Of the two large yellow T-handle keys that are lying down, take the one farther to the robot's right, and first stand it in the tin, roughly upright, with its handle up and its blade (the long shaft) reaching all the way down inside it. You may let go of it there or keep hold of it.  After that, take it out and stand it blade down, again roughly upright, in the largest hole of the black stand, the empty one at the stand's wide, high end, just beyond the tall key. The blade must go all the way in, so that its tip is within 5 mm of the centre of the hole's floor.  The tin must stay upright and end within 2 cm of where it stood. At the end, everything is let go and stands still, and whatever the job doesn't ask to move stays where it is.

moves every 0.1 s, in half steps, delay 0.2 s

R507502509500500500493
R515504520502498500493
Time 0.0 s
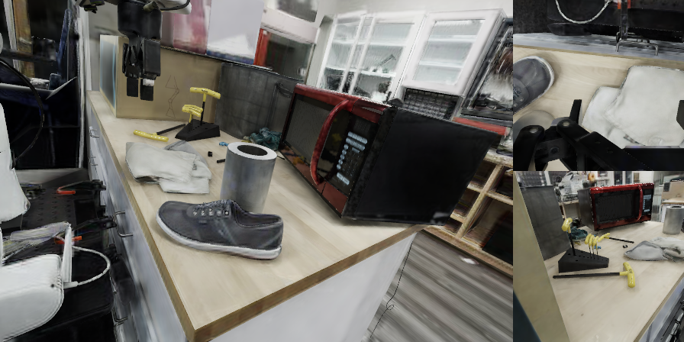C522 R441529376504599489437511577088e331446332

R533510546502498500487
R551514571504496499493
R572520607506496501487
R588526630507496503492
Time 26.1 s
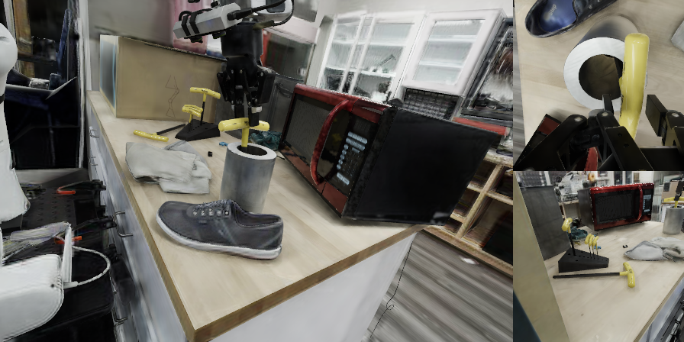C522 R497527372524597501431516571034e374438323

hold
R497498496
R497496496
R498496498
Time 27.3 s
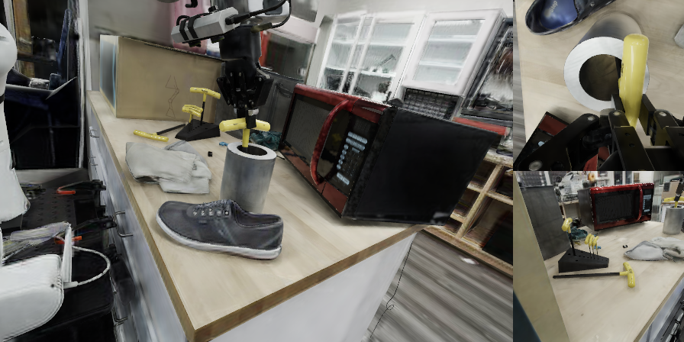C522 R498528371526597502431517570020e374438322

hold
hold
hold
hold
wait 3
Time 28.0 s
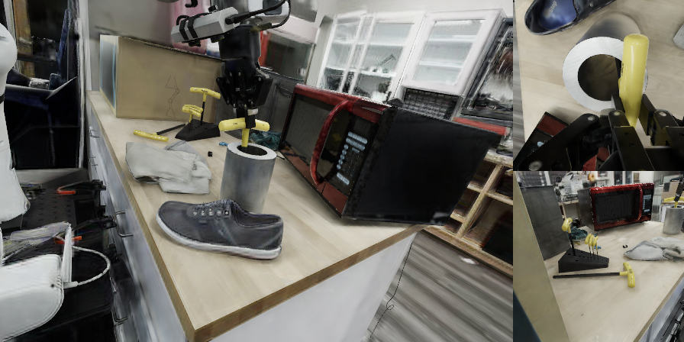C522 R497528372525597501431517570020e374438323

hold
R502494498
R502486498
R504462497502500502490
R508438497
R515396494509498503490
R519364489513496504490
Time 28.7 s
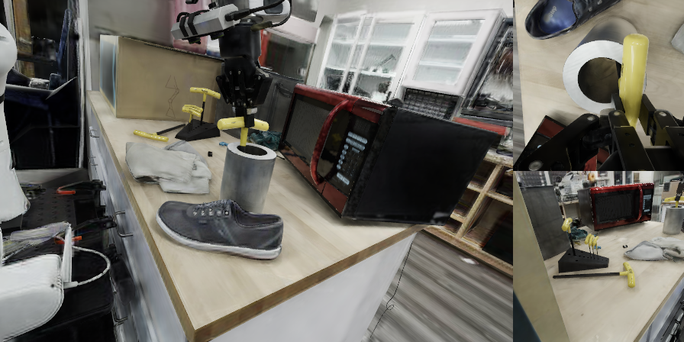C522 R497526371523597500432516571020e374438323

R524332484517496508490
R527314480520494509490
R525306490518498510490
R524304500515502508490
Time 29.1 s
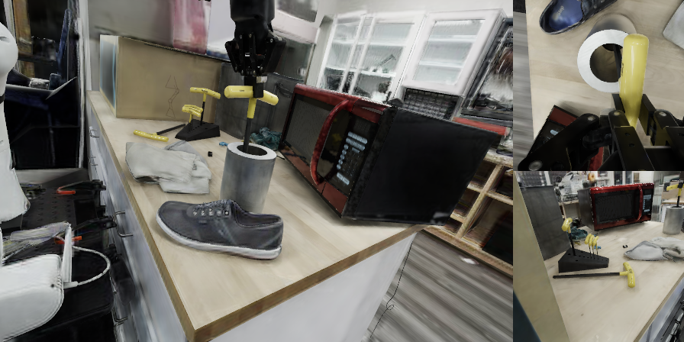C522 R499506369518598505433509573020e374438322

R513328532511508504490
R507350560508514501490
R491394604506522499490
R480426636504530499490e506474566
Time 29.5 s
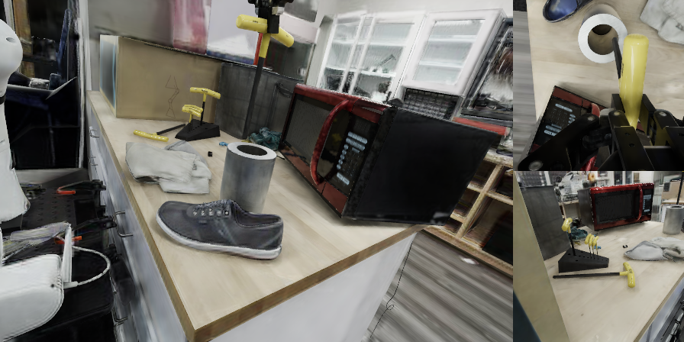C522 R499480371514598514435499576020e377438325

R468460663506534499490e499476563
R461482676506536499490
R461494676508538497490
R463502675509538495490
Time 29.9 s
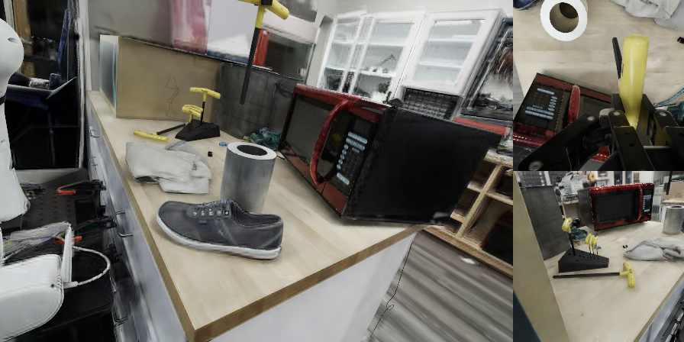C522 R492471395515598515446496584020e378435332

R466506677511538494490
R464506679513538494490
R464504681515536494490
R463504683515536494490
